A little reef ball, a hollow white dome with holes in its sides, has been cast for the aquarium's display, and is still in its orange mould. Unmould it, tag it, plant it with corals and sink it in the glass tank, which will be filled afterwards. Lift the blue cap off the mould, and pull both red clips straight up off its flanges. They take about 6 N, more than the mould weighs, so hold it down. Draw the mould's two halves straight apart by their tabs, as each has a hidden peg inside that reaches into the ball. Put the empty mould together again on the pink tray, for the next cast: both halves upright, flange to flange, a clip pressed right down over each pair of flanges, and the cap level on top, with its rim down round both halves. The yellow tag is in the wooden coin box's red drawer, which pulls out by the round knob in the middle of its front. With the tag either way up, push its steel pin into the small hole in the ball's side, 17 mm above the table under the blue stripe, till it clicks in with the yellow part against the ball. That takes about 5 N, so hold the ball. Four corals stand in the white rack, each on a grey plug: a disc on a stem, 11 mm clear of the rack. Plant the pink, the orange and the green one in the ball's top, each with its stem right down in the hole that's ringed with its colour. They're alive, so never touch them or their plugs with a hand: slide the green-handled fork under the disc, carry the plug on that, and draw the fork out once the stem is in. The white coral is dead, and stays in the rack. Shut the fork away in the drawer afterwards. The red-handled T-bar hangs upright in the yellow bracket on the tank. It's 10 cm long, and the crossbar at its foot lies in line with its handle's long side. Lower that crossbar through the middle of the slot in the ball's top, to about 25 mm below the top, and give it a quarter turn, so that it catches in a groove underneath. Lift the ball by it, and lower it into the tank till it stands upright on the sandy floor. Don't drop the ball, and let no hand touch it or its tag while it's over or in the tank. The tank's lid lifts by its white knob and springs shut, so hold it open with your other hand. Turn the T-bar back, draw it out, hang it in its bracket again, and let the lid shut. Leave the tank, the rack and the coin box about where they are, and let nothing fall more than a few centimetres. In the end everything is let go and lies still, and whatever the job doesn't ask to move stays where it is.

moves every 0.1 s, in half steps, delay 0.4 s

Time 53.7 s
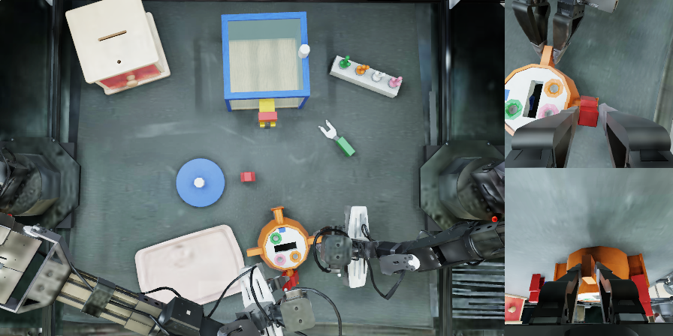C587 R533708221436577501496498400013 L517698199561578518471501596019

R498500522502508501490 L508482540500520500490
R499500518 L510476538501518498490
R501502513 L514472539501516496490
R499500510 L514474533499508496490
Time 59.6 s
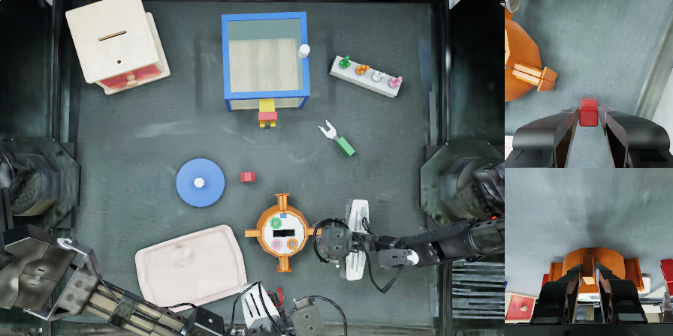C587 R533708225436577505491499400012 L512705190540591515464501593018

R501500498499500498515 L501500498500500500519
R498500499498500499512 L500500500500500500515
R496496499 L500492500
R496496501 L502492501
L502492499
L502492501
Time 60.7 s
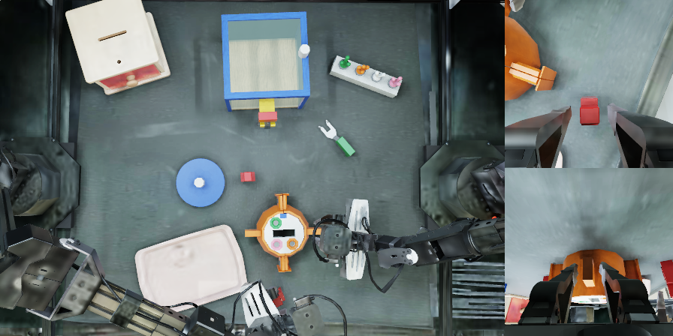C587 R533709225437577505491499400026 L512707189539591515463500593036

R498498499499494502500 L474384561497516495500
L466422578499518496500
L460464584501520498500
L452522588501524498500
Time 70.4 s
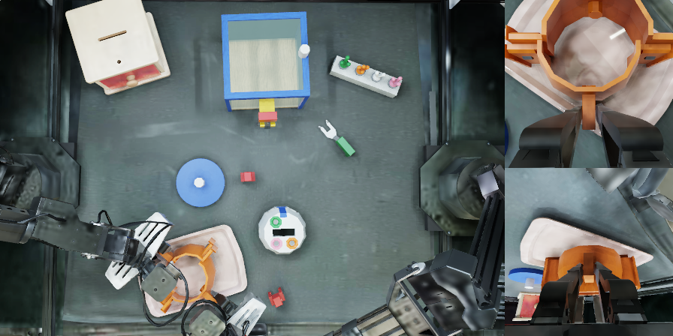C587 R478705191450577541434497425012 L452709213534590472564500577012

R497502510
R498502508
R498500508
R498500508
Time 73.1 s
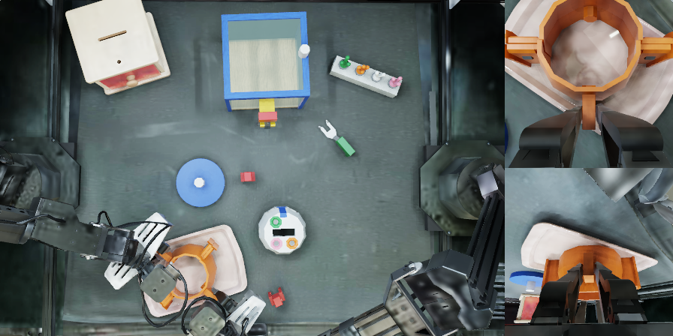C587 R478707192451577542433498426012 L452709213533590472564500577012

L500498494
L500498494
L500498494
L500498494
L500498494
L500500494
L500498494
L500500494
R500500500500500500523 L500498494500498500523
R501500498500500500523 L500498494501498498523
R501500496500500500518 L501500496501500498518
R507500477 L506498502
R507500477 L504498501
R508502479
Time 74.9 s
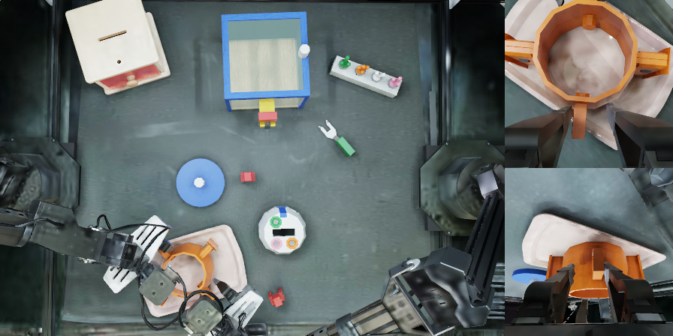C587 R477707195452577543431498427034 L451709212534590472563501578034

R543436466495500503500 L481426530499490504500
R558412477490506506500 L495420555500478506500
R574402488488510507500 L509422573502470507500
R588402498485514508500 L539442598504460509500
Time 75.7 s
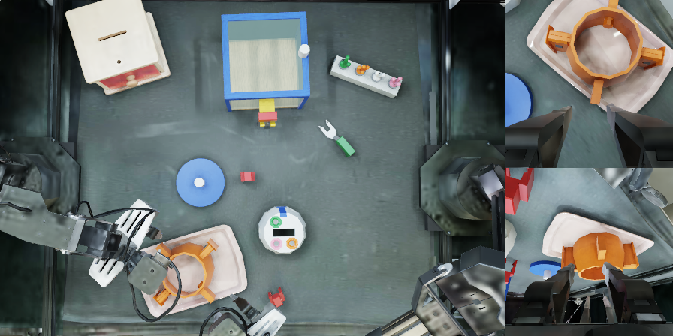C587 R488692191452577542428493431034 L450694222533591477554502584034

R627482536495528496500 L616534597504456514500
R624506545500530492500 L614536574504456514500
R623522551505532491500 L609534556504456514500
R616534560511532489500 L584520528504466509500
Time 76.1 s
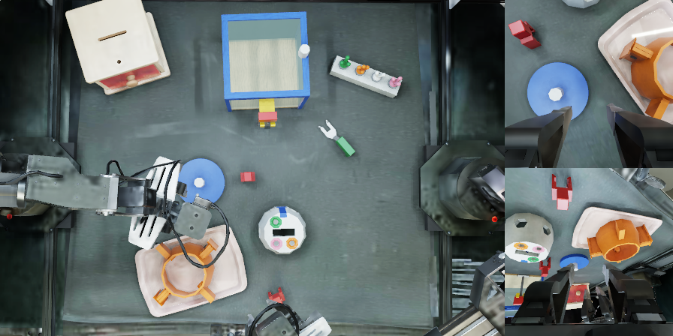C587 R505679193455579542419483444034 L466692241532594488530502595034

R613540565516532488500 L558508508504476507500
R609546572520534489500 L529500502503486505500
R604546575522536489500 L513496497
R596540579524534488500 L504494501
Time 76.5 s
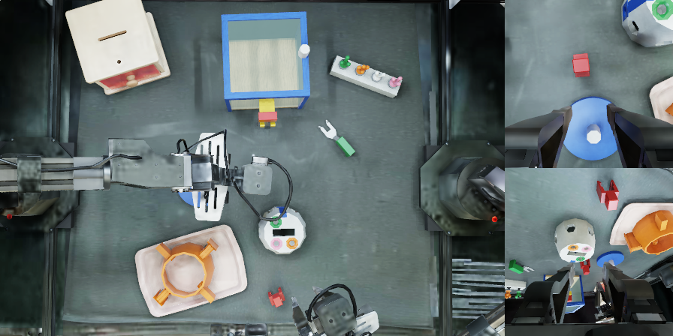C587 R522678200464580548410484459034 L484698251526596497505502600034

R591534582526534489500 L501494502
R571524566521526491500 L499494502
R552516552516520494500 L499494502
R531508531510512494500 L500494500
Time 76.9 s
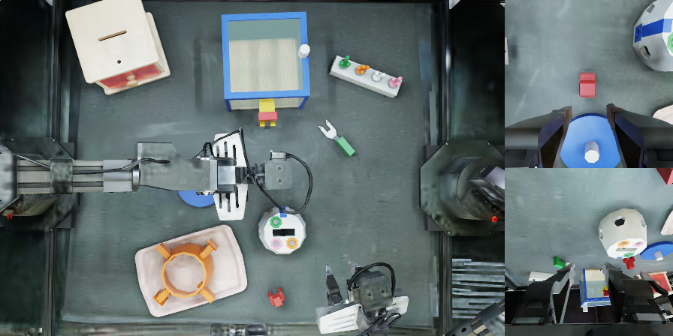C587 R541686213482576563402492482034 L491699252523597501495500600034

R519506520505506495500 L502494501
R515506513504504495500 L502494501
R514506510
R512506510
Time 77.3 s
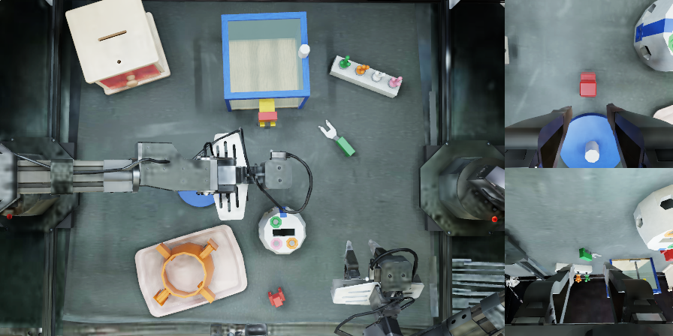C587 R550690222493570571400495496034 L491699252523597501494500600034

R512506510
R508504508
R507504506
R503502503
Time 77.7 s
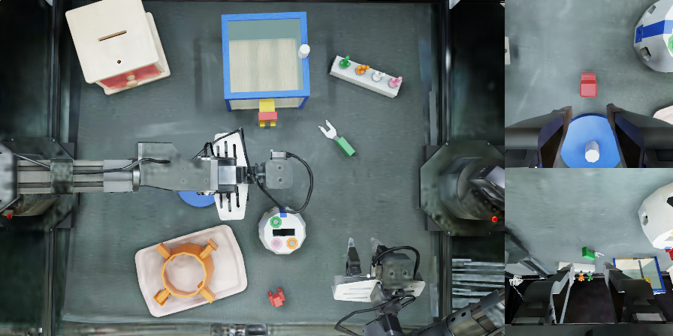C587 R551690223495569572400496497034 L491699252523597501494500600034

hold
hold
hold
L514500502501500498506
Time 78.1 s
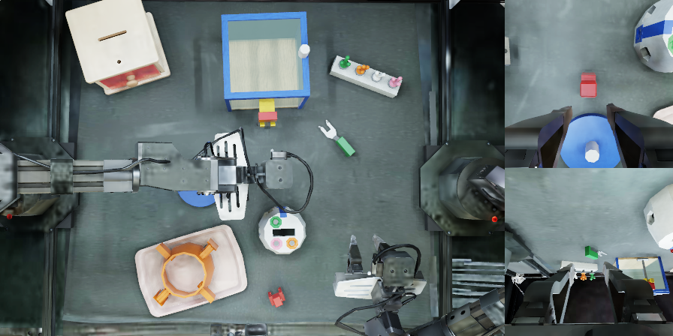C587 R552690224497569573400497498034 L491699252523597501494500600034

L531500502501500498506
L529520502
L520542502
L510546501
L504544501
L498532501
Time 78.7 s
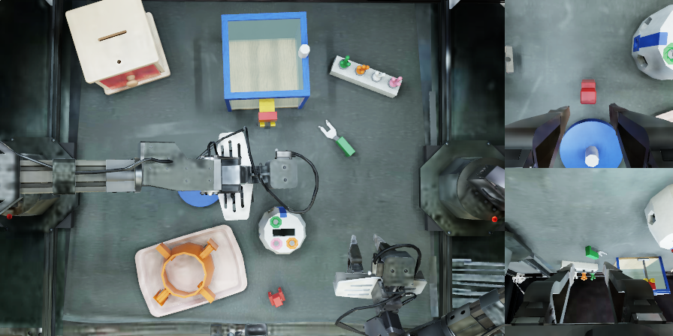C587 R552690224497569573400497498034 L494698252525597501494500600039

L496524501
L492522500
L489522501500500506500
L489520501
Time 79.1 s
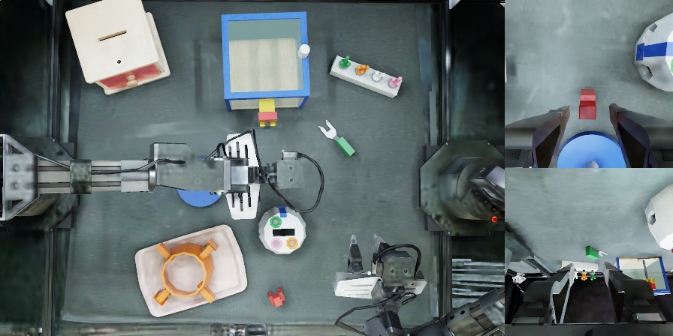C587 R552690224497568573400497498034 L497702252525597501494500600039

L490520499
L492516500
L496510501
L498504499
hold
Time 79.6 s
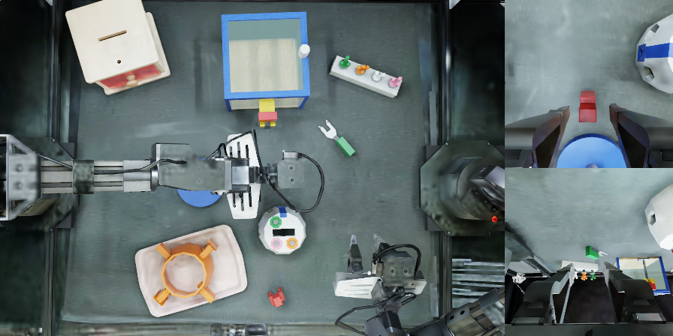C587 R552691224497568573400497498034 L497704253525597501494500600039

hold
hold
L498502501500502500461
L500500500500500500461
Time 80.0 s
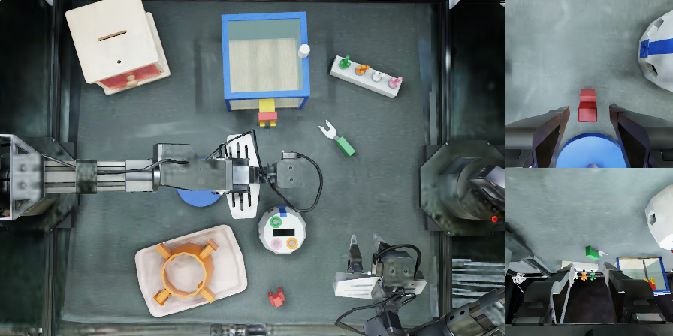C587 R552691224497568573400497498034 L496705253524597501494500600039

L500500500500500500475
L502500501500500500483
L502500501498500499483
L502498501500500500483
L500486500
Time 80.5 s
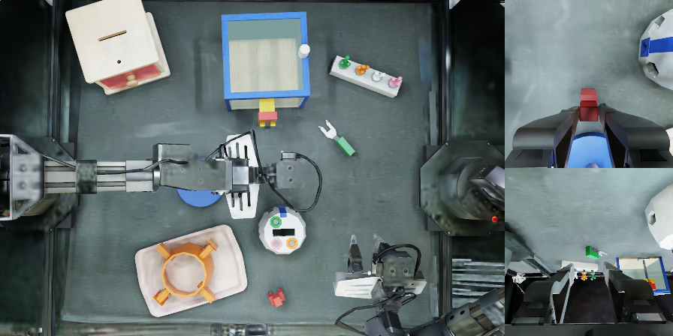C587 R552691224497568573400497498034 L496705253523597501494500600018

L501474498
L490458483499506498490
L484444467499514496490
L463430433499524496490
L444428410499532496490
L432424394499540496490
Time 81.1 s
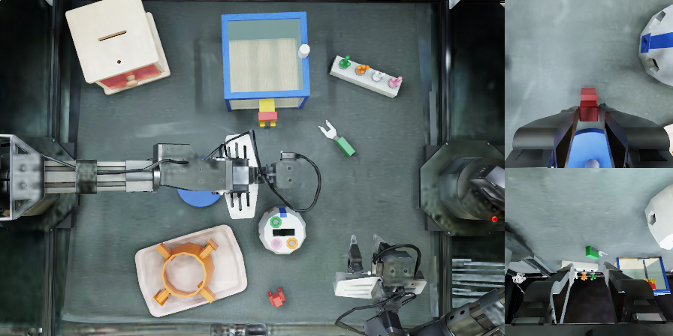C587 R552691224497568573400497498034 L495705252521598501494500600018

L426422388499542498490
L421426388499542498490
L417432387499542498490
L416444385499542498490
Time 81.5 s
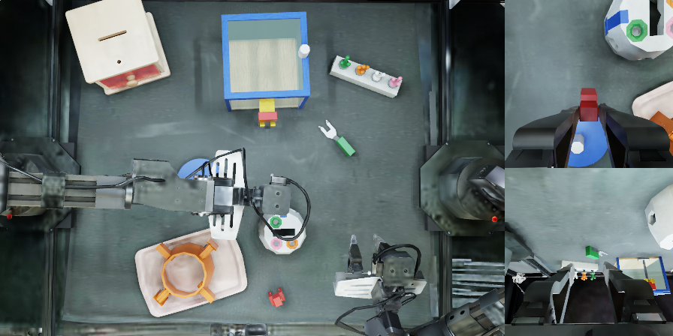C587 R552691224497568573400497498034 L488695242522597498509500600018

L415454382498544499490
L413480382500546500490
L411500381500546500490
L422522395500540500490
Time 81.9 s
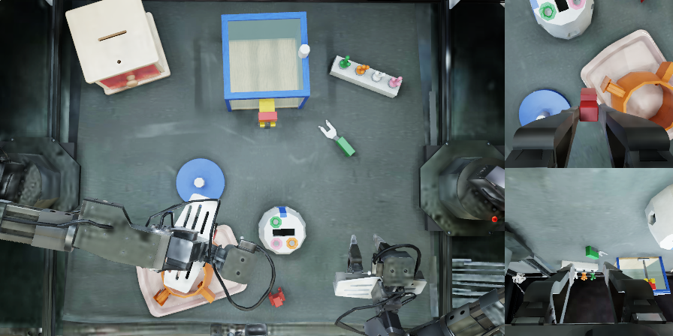C587 R552691224497568573400497498034 L475683223522597492534500594018

L432536410498536499490
L455534439498524499490
L472528461498516499490
L486518484500508500490
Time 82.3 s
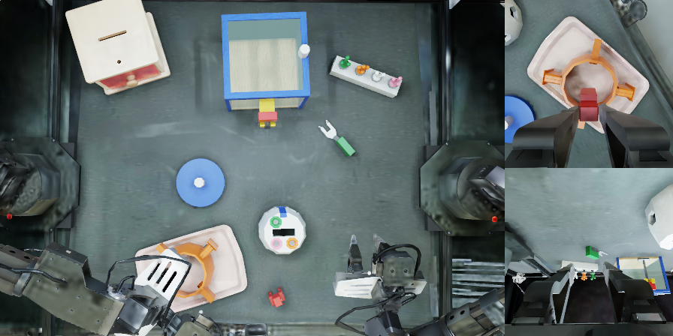C587 R552691224497568573400497498034 L459681202519597486558500582018

L494512492
L497508497
L497506497
L497506497
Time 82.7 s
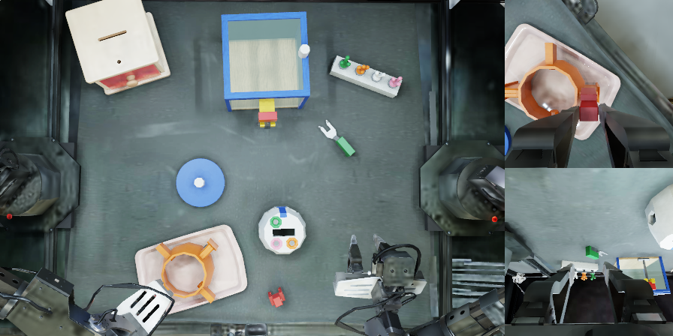C587 R552691224497568573400497498034 L452685192517597483569501573018

L496506499
L499504498
hold
hold
hold
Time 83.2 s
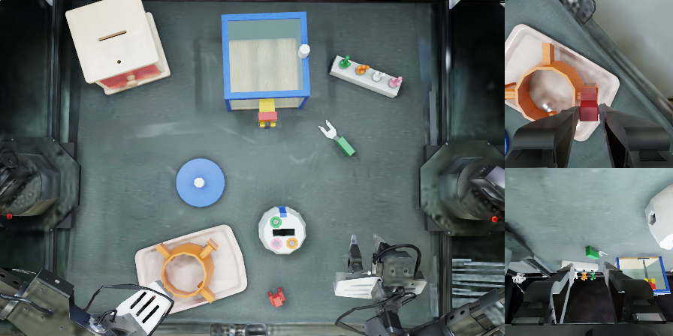C587 R552691224497568573400497498034 L452686192517597483569501572018

hold
L498504501499500498490
L495508503497500495490
L497504503497500495490
L498494499
L502498501
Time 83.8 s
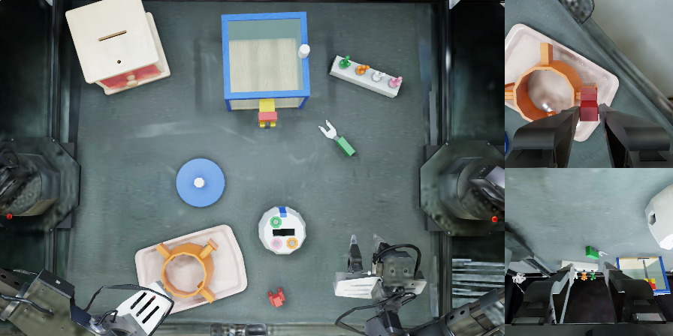C587 R552691224497568573400497498034 L451687192517597483570501572018

L502506501500498500490
L502514499
L502522499501498502490
L502532501
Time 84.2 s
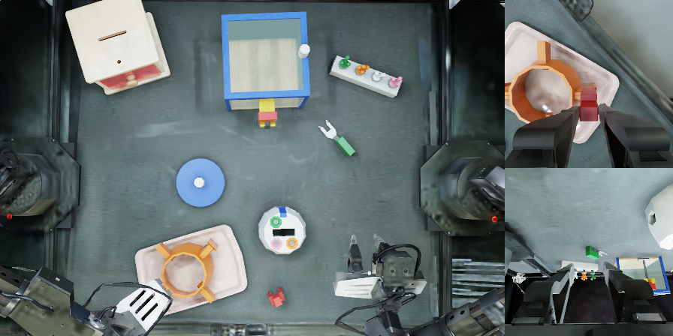C587 R552691224497568573400497498034 L451689192518597482570501572018

L502538501
L502534501
L499532502501500502490
L496526505
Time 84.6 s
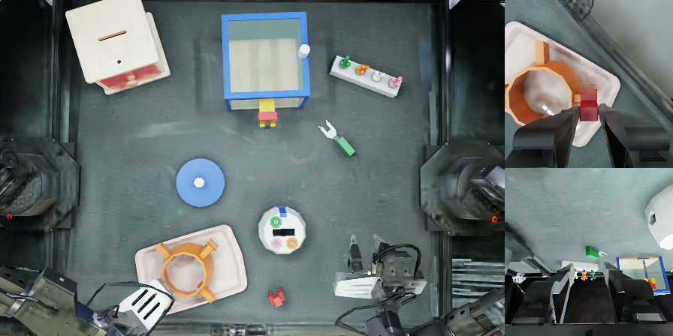C587 R552691224497568573400497498034 L451691191517597482570501572018

L494524507503500503490
L494520507
L494518507503498503490
L496512505
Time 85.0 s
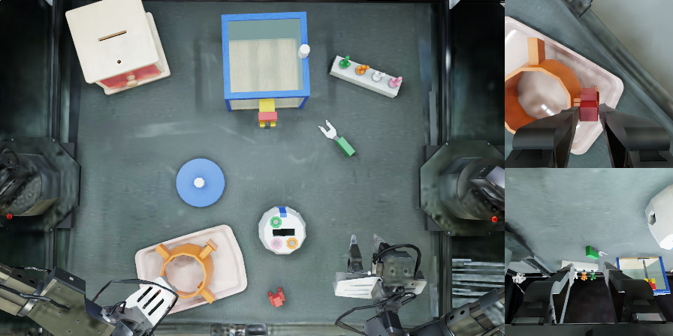C587 R552691224497568573400497498034 L451697191517597483570501571018

L496510505
L496510505
L496508505
L496508505
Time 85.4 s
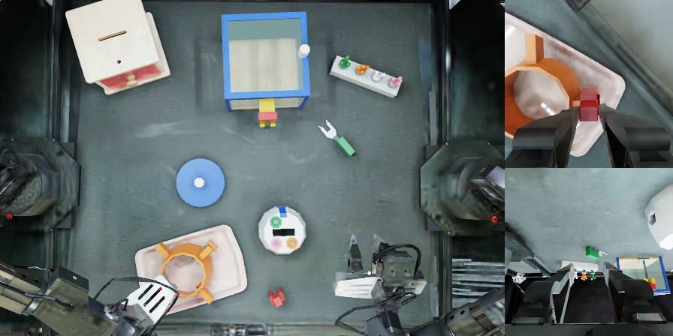C587 R552691224497568573400497498034 L451699192516597484570501571018

L497508503
L497508503
L495510505
L496508505
L497508503
L496508505
L498504501501498502514
L500500500500498500511
L500502500500498500508
hold
L499484502
L500470500
L515462492500490500500
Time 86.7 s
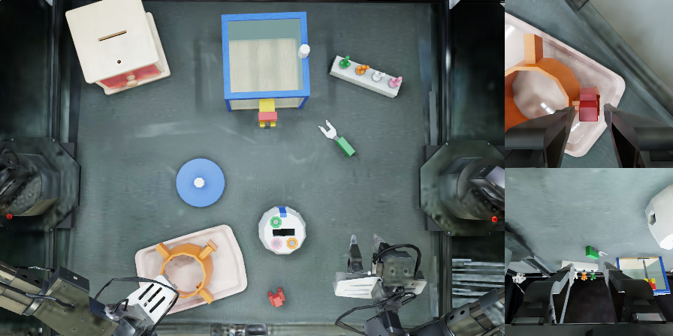C587 R552691224497568573400497498034 L450700192516597484570501571028

L535452481497480497500
L573466471499458496500
L603484465501440496500
L632490473501424496500
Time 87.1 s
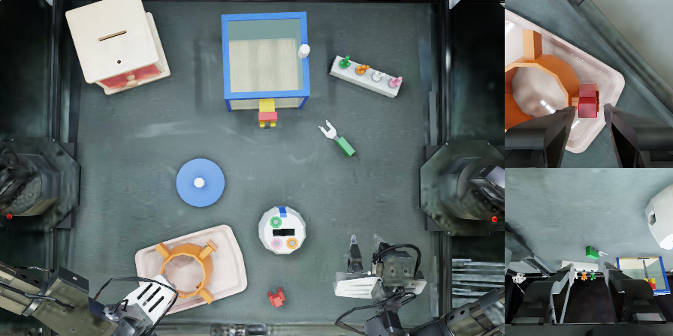C587 R552691224497568573400497498034 L450699192514598485570501571028

L647490485499414496500
L657492517499408496500
L659496541501406496500
L641506560501414496500
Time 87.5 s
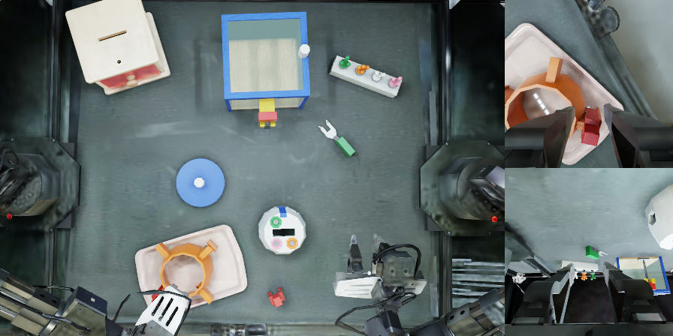C587 R552691224497568573400497498034 L462695186519598489547501589028

L625510573501422496500
L589506560499446496500
L562500546499464496500
L535490524499482496500
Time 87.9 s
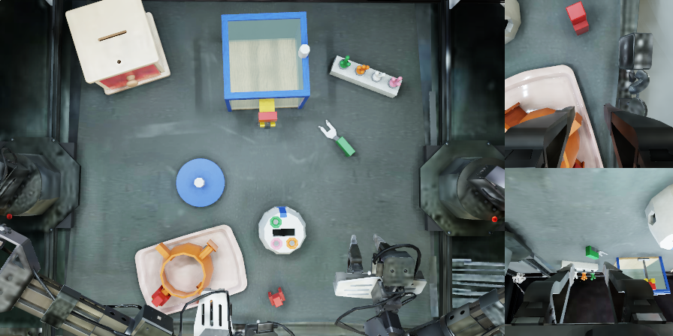C587 R552691224497568573400497498034 L485696185522598500499500600028

L518486511499492496500
L510482507501496496500
L509480505499496496500
L509482505499496496500
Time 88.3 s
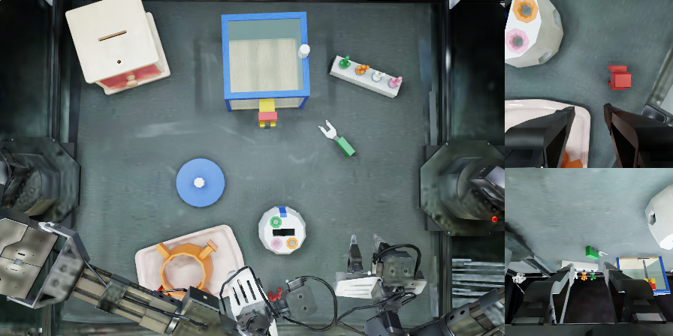C587 R552691224497568573400497498034 L502701195520598508462500593028

L509480505500496494500
L507484504
L507484504
L505486504
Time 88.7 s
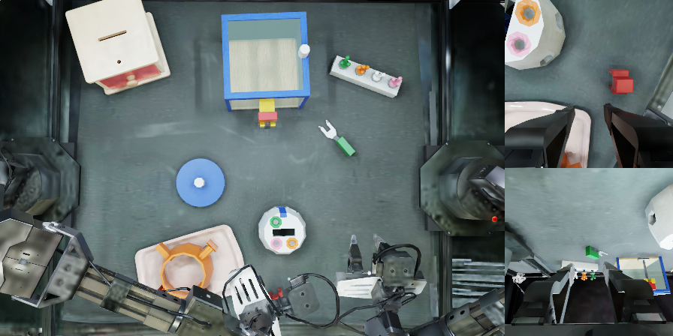C587 R552691224497568573400497498034 L502701196520598509461499592028

L504488501
L502488501
L501492502
L501496502
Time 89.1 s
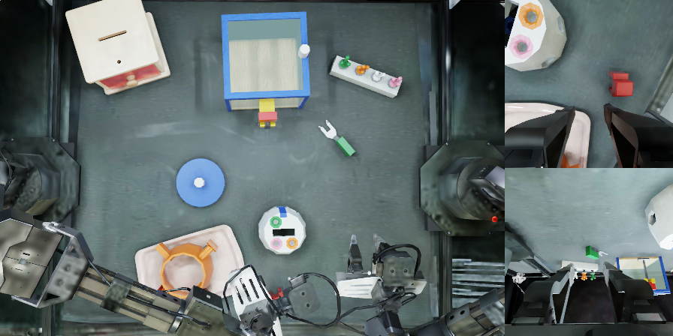C587 R552691224497568573400497498034 L503701196521597510460499592028

hold
hold
hold
hold
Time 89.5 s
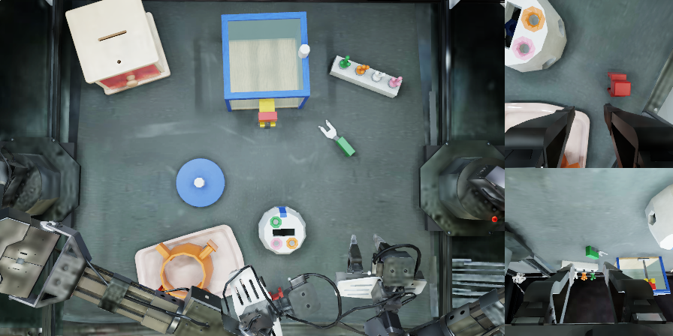C587 R552691224497568573400497498034 L503699196522597509460500592028

R515500506 L501488488500500500512
R528500510 L502476478500500500512
R536498512 L510472463499500502507
R540498513 L520478452
R526500510 L530520459
R512500503 L539552472503500505500
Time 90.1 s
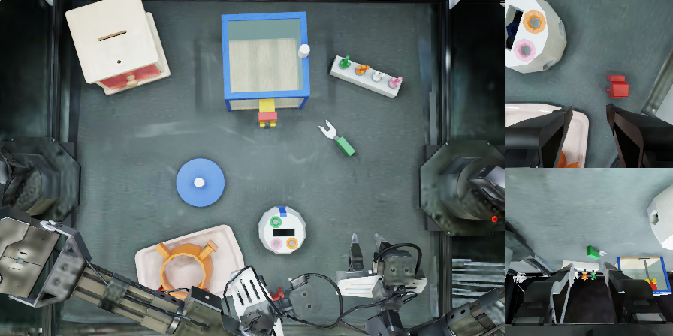C587 R553691225497568573400498498034 L504697196523597509459501591036

L529572485
L515572492
L505562497
L502554501
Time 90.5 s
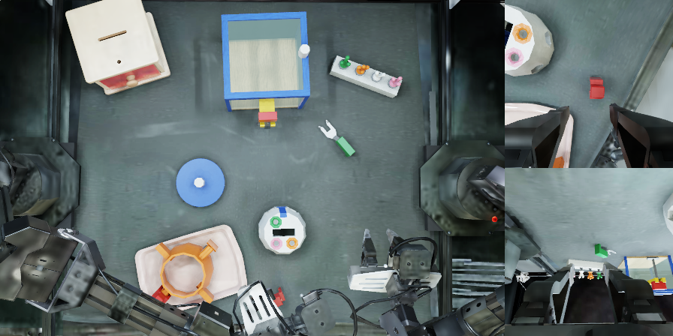C587 R559691227497568573400498498034 L509693190524597509458502591039

L496544501
L493536502
L493530504
L493530504
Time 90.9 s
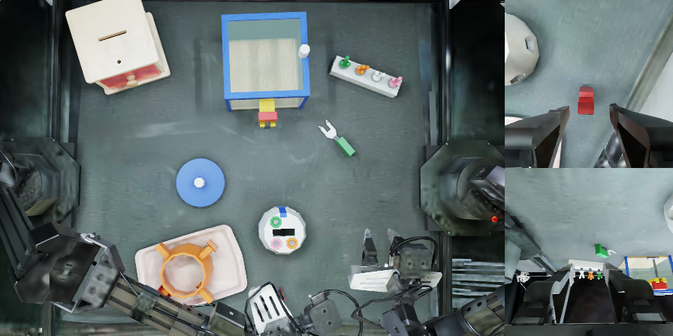C587 R559691227497568573400498498034 L513700189523597509458502591040

L493530504
L495520503
L496510501
L498508501
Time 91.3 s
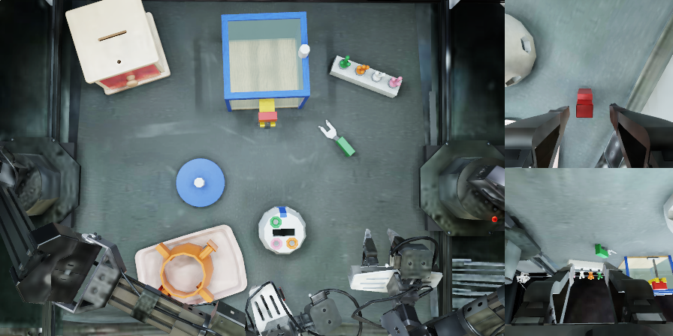C587 R559691227497568573400497498034 L513702188524597509458502591040

L498504499
hold
hold
hold
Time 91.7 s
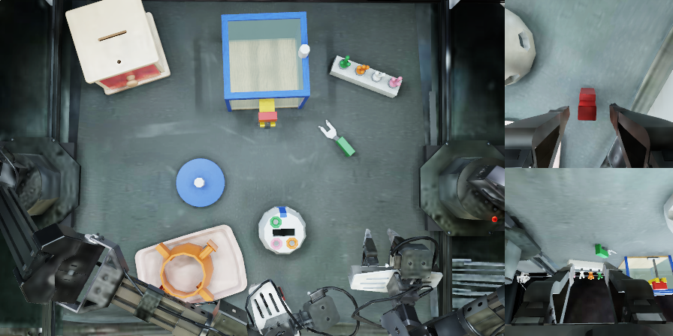C587 R559691227497568573400497498034 L512705189522597510458500591040

hold
L500500500498500499461
L500498500500500500460
L502496501498500499475
L502496501498500499482
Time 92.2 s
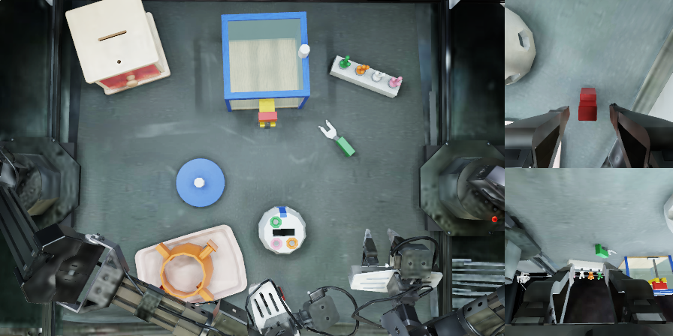C587 R559691227497568573400497498034 L512705189521597510458500591040

L501496498501500498483
L500496500501500498483
L500484500
L500472500
